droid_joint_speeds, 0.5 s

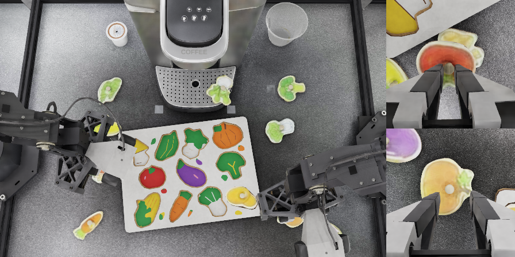R joints 15 -1 41 18 51 -97, -125 -193 51, -24 -6 -97, -18 98 -2, 29. L joints -1 -14 49 -6 47 22, -20 198 72, -6 -14 -99, -94 33 1, 10. Camera -138 -1 792, 25 1 -97, 0 -100 -1

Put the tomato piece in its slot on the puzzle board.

[0.00, 0.00, 0.00, 0.00, 0.00, 0.00, 0.60, 0.07, 0.60, -0.60, -0.10, 0.24, 1.62, 1.00]
